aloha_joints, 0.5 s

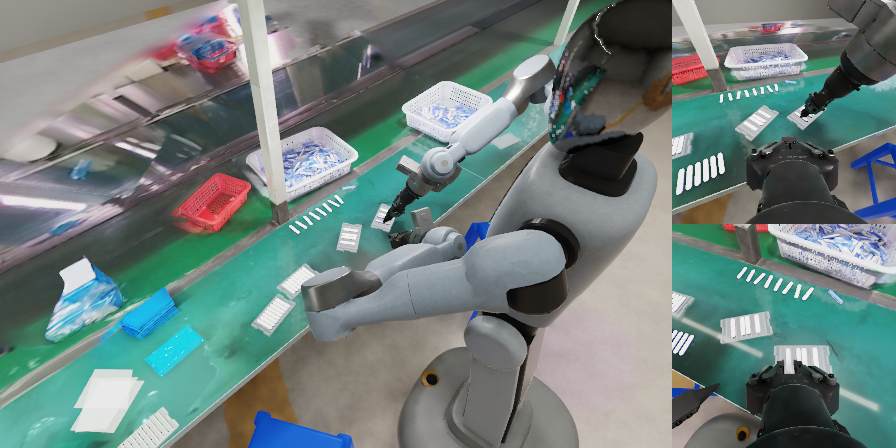R joints 24 39 -86 113 118 -17 47, 467 -148 27, 43 13 -89, 28 -96 -1, 17. L joints -5 -58 81 -124 -89 0 -69, 396 -54 69, 68 -36 -64, -47 -88 -1, 0. Camera -13 731 1016, 43 -55 -72, -79 -61 0
[-0.084, -1.008, 1.410, -2.170, -1.552, -0.003, -1.206, 0.00, 0.420, 0.678, -1.495, 1.975, 2.066, -0.299, 0.817, 0.17]

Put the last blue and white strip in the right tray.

[-0.084, -1.008, 1.410, -2.170, -1.552, -0.003, -1.206, 0.00, 0.542, 0.508, -1.434, 2.211, 2.176, -0.391, 0.939, 0.17]
